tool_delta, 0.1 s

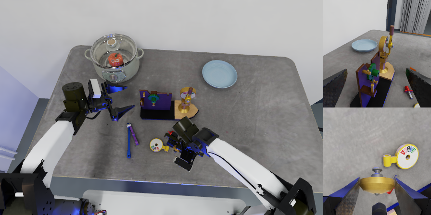R 79 738 189, -24 97 11, -86 -26 43, 50. L -120 587 345, 91 20 37, 38 -2 -93, 88. Camera 820, 1 89 46, 100 -1 0

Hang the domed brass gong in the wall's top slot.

R501502496499500500459 L500500500500500500501
